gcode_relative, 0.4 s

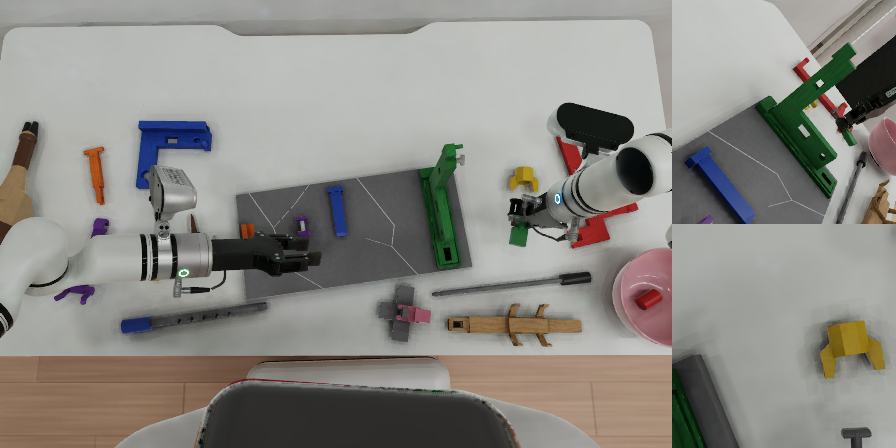R 323 -281 59, 4 8 -100, -24 -97 -9, 14. L 267 59 139, 10 -88 -47, -58 -43 69, 39. Camera 145 3 861, 22 1 -98, -2 -100 -2

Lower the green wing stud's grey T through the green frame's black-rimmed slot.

T1 G91 G1 X-12.7 Y19.8 Z12.2 A8.6 B-0.4 C-14.1 S0.0
T2 G91 G1 X-2.5 Y-15.8 Z11.2 A0.0 B15.5 C5.1 S37.5
